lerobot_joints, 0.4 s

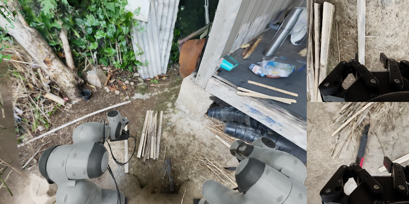R joints -39 -15 -6 -163 -3 151 39, 270 -573 124, 5 -4 -100, 99 17 4, 60. L joints -3 -1 3 -148 -1 148 -8, 449 308 116, 2 0 -100, -15 99 0, 55. Camera -87 36 1141, 68 2 -74, 2 -100 -1
{"right_j1.pos": -38.8, "right_j2.pos": -14.6, "right_j3.pos": -6.3, "right_j4.pos": -162.8, "right_j5.pos": -3.0, "right_j6.pos": 151.4, "right_j7.pos": 39.3, "right_grip.pos": 68, "left_j1.pos": -3.3, "left_j2.pos": -1.0, "left_j3.pos": 2.7, "left_j4.pos": -148.1, "left_j5.pos": -0.5, "left_j6.pos": 147.9, "left_j7.pos": -7.6, "left_grip.pos": 62}

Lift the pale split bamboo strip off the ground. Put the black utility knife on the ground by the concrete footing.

{"right_j1.pos": -40.9, "right_j2.pos": -3.5, "right_j3.pos": -8.0, "right_j4.pos": -157.4, "right_j5.pos": -0.8, "right_j6.pos": 153.4, "right_j7.pos": 44.2, "right_grip.pos": 66, "left_j1.pos": -3.8, "left_j2.pos": 8.6, "left_j3.pos": 2.0, "left_j4.pos": -141.5, "left_j5.pos": -1.9, "left_j6.pos": 146.6, "left_j7.pos": -9.2, "left_grip.pos": 57}
